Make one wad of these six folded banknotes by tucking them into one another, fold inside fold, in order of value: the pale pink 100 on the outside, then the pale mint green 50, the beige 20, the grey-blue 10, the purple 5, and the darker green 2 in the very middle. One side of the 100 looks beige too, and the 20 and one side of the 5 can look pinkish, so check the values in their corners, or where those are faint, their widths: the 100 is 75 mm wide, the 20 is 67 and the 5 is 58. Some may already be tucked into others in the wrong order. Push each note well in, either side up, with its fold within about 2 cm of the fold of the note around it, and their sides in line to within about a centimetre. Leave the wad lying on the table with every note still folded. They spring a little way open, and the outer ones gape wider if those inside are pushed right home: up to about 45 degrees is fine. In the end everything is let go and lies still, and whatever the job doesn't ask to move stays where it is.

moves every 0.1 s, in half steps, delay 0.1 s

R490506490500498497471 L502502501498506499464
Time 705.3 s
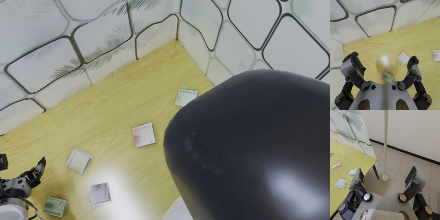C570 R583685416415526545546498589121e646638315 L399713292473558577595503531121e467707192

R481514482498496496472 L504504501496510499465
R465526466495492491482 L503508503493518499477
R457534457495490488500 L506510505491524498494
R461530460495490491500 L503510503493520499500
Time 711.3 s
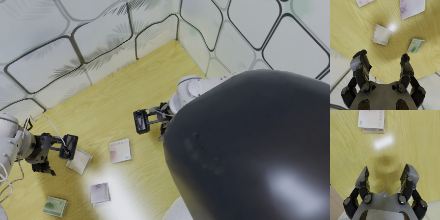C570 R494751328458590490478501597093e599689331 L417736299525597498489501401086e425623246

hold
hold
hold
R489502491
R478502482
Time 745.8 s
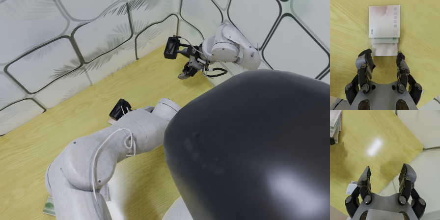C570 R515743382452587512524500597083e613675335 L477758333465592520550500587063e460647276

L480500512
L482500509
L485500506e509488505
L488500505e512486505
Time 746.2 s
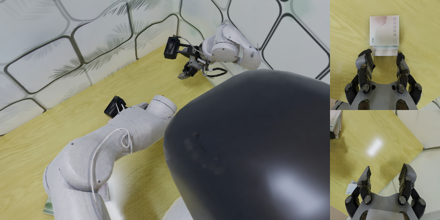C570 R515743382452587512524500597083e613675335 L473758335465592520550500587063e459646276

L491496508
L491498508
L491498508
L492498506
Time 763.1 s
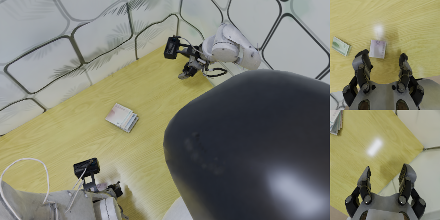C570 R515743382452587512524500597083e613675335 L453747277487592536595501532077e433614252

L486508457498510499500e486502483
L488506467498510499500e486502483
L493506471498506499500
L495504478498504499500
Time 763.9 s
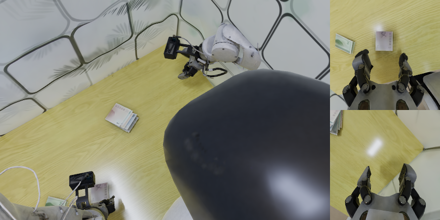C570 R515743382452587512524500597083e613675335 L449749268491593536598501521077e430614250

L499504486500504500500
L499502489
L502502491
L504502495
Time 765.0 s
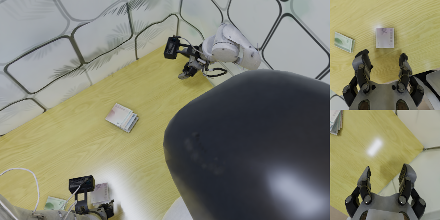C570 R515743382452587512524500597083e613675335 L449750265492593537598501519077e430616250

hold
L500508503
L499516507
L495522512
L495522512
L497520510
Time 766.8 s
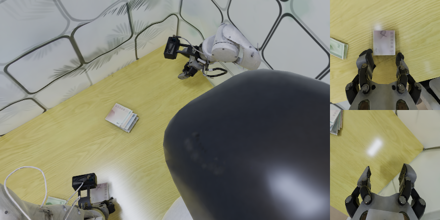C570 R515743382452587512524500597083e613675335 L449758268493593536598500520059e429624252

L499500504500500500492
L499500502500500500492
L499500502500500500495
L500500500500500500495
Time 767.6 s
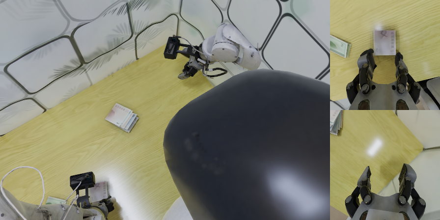C570 R515743382452587512524500597083e613675335 L448755268490593536597500525055e429620251

L523430519501476498500
L539432532501476498500
L551448542501482498500e497482482
L556462546501488498500e495502496
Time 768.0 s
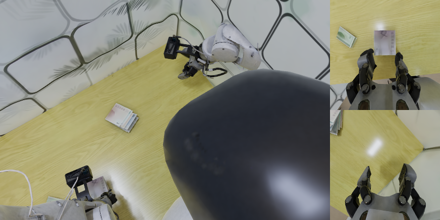C570 R515743382452587512524500597083e613675335 L452742272483593533591501542055e429611246

L558470545503490497500
L561478545501490498500
L563486546501490498500
L562490551503490500500
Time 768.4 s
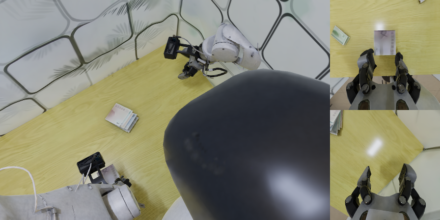C570 R515743382452587512524500597083e613675335 L463736281481593531586501551055e430612248

L538496529
L540500530501494498500
L548502537498488499500
L560500549501490498500
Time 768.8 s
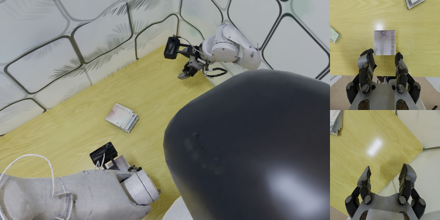C570 R515743382452587512524500597083e613675335 L471735288478593530582501557055e435616255

L539500532
L539502532500494500500e539504535
L546502538499488502500e553506543
L558498553503488500500
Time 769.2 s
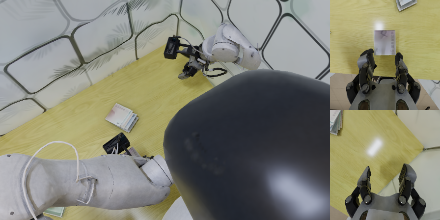C570 R515743382452587512524500597083e613675335 L480736296476593528578501563055e442619263

L537500533501492498500
L537506530500494500500
L546510538500490500500
L560510547501488498500
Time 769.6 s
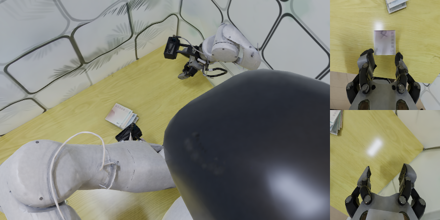C570 R515743382452587512524500597083e613675335 L489736303474593527573500568055e450622270

L536506529500492500500e542508521
L534512531500492500500e540514520
L538518542502486501500
L543520543500486500500
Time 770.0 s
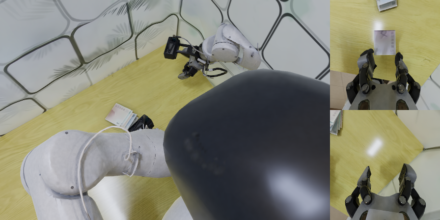C570 R515743382452587512524500597083e613675335 L497738311472593525567500574055e459625275

L514526545500482500500
L489530548500478500500
L486522530500484500500e495540503
L482520516500490500500e484536497
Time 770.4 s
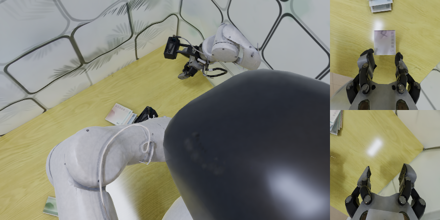C570 R515743382452587512524500597083e613675335 L499743320469592522557500582055e465632278

L478522511498492499500
L474520512498492499500
L477516509500494500500
L482512506
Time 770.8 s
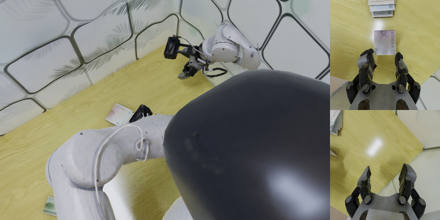C570 R515743382452587512524500597083e613675335 L495746323468593520553499585055e463637278

L486512504498496499500
L486510504
L486510504
L490510502
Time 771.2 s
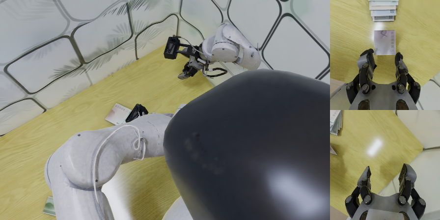C570 R515743382452587512524500597083e613675335 L493748325468593520551499586055e462638277

L489510501499498502500
L492508501
L496506499
L500504497
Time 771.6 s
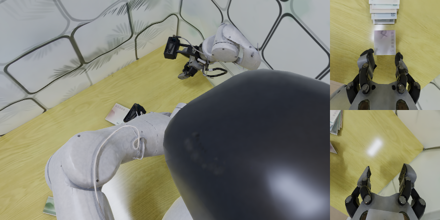C570 R515743382452587512524500597083e613675335 L491749326468593519550500586055e462639277

L500502497
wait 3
L496508502
L492514504
L478522511
L469526516
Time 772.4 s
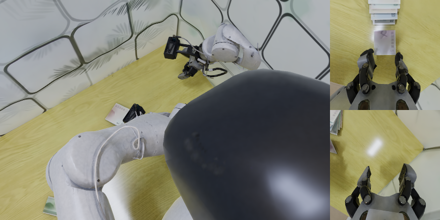C570 R515743382452587512524500597083e613675335 L490751326468593519551500586055e462641277

L457522521
L454516524
L468508517
L471504513
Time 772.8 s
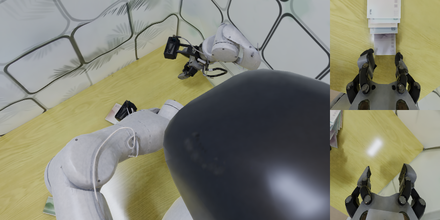C570 R515743382452587512524500597083e613675335 L483755330468593519551500586055e460644276

L472504516
L466502516
L474502512
L480500509e506490502
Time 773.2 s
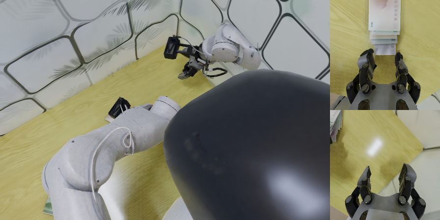C570 R515743382452587512524500597083e613675335 L477756333468593519551500586055e459644276

L482500509e507488504
L484496510
L485498511
L487498510
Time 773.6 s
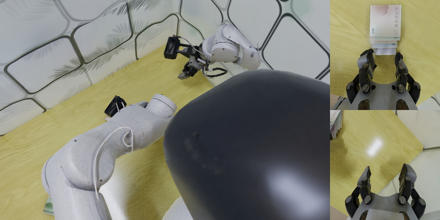C570 R515743382452587512524500597083e613675335 L475756335468593519551500586055e460643276

L485498509
L489500504
L493500502
Le506492502
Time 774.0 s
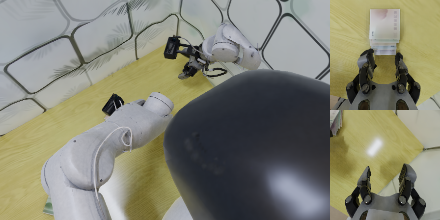C570 R515743382452587512524500597083e613675335 L473756336468593519551500586055e460643276

Le506492502
L497496503
hold
hold
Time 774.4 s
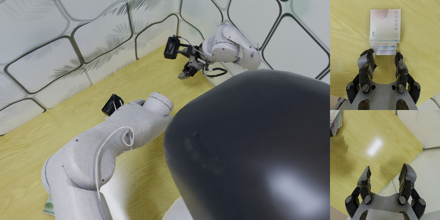C570 R515743382452587512524500597083e613675335 L472756336467593519550500586055e460642277

hold
hold
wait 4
L500500500500502500520
L500500500500502500520
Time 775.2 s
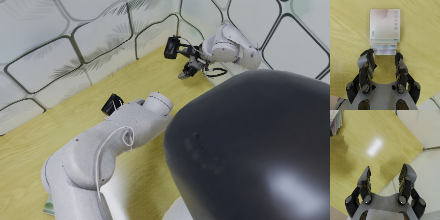C570 R515743382452587512524500597083e613675335 L472756336467593519550500586058e460642277

L503498497500500500513
L505496497
L513480490
L520464485
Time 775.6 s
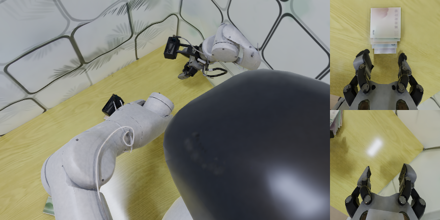C570 R515743382452587512524500597083e613675335 L473755335467593519550500586073e460641276

L505456468500498500500
L487456450502496501500
L467468442502494501500
L462482443500494500500
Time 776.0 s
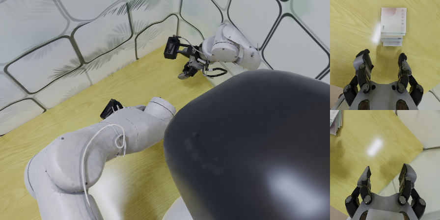C570 R515743382452587512524500597083e613675335 L472747327466592519548500588073e456633274

L454490442499494502500e467466478
L471494463e485476487
L470494465500498503500
L461494453502494501500
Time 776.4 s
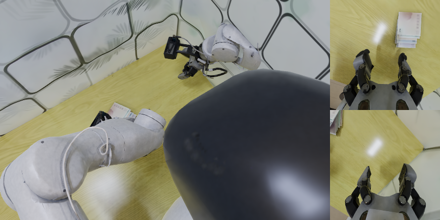C570 R515743382452587512524500597083e613675335 L466745318465592517545500589073e449627270

L451496439499492502500
L469496462
L471500463500496500500
L461500453502496501500
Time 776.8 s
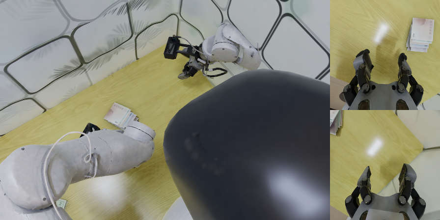C570 R515743382452587512524500597083e613675335 L458745309464592516541500591073e444624266

L451502439500494503500
L471500460e468500473
L471500460500496500500e467502471
L464504450500494500500
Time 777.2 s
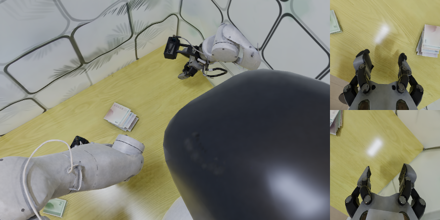C570 R515743382452587512524500597083e613675335 L450745300462591515538500593073e437623261

L454504439499492502500
L469502462
L471504463500496500500
L463506454502494501500
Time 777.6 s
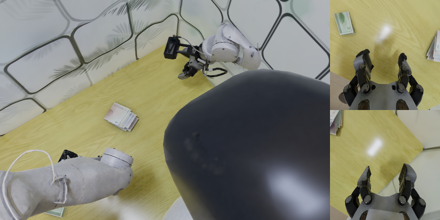C570 R515743382452587512524500597083e613675335 L443745290461591514534500594073e432622255

L454508439499492502500
L471504460e474504466
L472510462500496500500e474510466
L467516452500494500500
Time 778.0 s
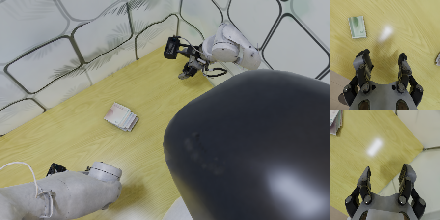C570 R515743382452587512524500597083e613675335 L436746282459591513530500595073e427622248

L458522437497492500500
L473514460
L478512464500496500500
L475514467
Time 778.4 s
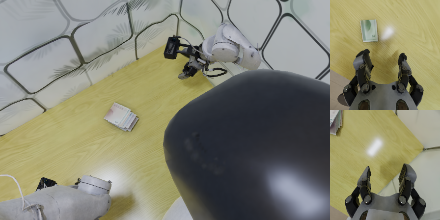C570 R515743382452587512524500597083e613675335 L429749273459590511527501596073e423623243

L475514461499496502500
L481512469
L485510477500498500500e488510477
L490508481e489508478
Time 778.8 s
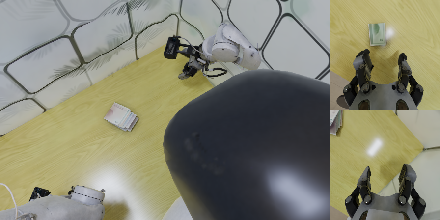C570 R515743382452587512524500597083e613675335 L424752267457590511525500597073e421624239

L493506484498496499500
L493506486
L492506488
L490506490
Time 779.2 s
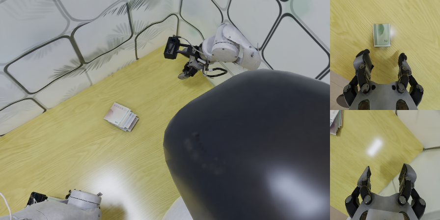C570 R515743382452587512524500597083e613675335 L423753264458590509523501597073e419625236

L490504490
L492504491
L495502496
hold
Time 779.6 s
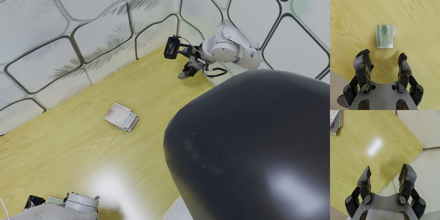C570 R515743382452587512524500597083e613675335 L421753262458590509523501597073e419625235

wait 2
L494508501
L492516501502498501500
L490524500
L492524504
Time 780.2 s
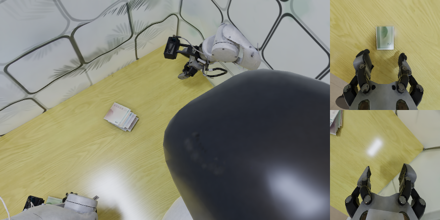C570 R515743382452587512524500597083e613675335 L420755262457590509522500598073e419627235

L493522505
L495518503
L497514500
L499508502
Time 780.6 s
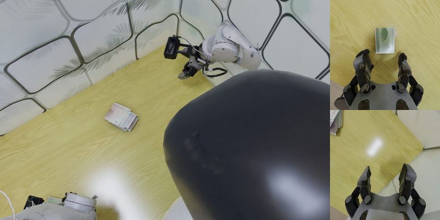C570 R515743382452587512524500597083e613675335 L418759263457590509522500598073e419630237

L499510502500500500495
L497512503500500500495
L497514503500500500492
L497510503500500500492
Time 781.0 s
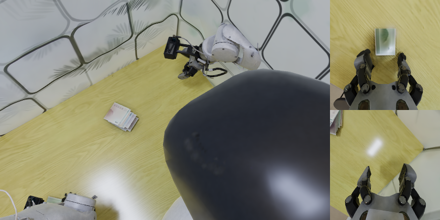C570 R515743382452587512524500597083e613675335 L417761263457590509521500598069e419632237

L502504501500500500492
L502500501500500500492
L502500501500500500492
L503502500498500499492
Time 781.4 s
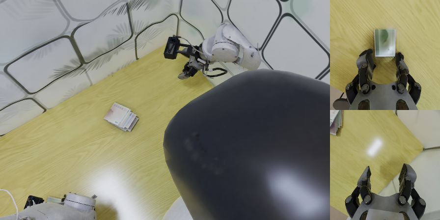C570 R515743382452587512524500597083e613675335 L417762263457590509521500598058e419632238

L503502500498500499492
L502500501500500500492
L500500500500500500492
L501500498500500500495
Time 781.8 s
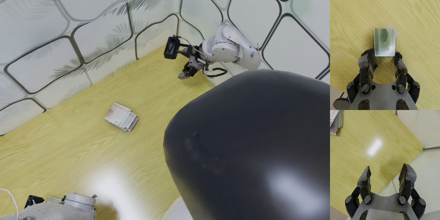C570 R515743382452587512524500597083e613675335 L417762263457590509521501598051e419632238

L501500498500500500495
L501488498500502500506
L503478500500504500500
L500452503500510500500
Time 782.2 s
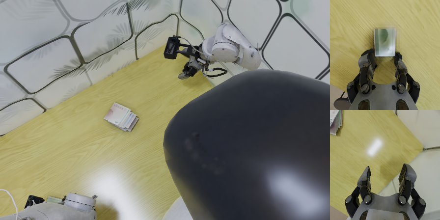C570 R515743382452587512524500597083e613675335 L417761263457590509522501598051e419631237

L503434503500514500500
L522432518501512498500
L544440528500510497500
L558456537501508496500e507478504
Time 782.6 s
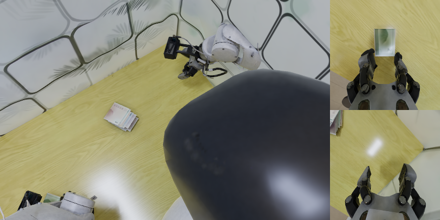C570 R515743382452587512524500597083e613675335 L421749265459590512530501595051e420622234

L559470541501506496500e507494511
L561478539
L541486526
L544488526498504496500
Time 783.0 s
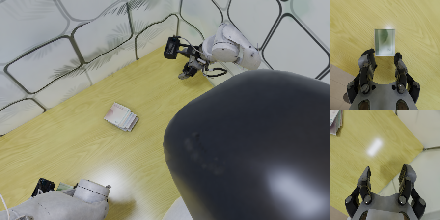C570 R515743382452587512524500597083e613675335 L432743272461591513532500595051e422619238

L553486530498504496500
L561480542501504496500
L541488526
L541492529500504497500
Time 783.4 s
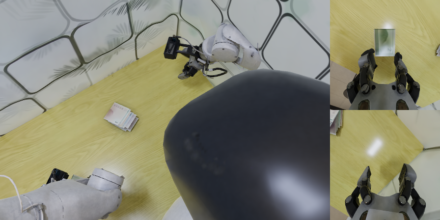C570 R515743382452587512524500597083e613675335 L442741278464592512534500594051e425619243

L551492532
L561488542500504497500e520512535
L541492529e509512518
L541496529501502496500
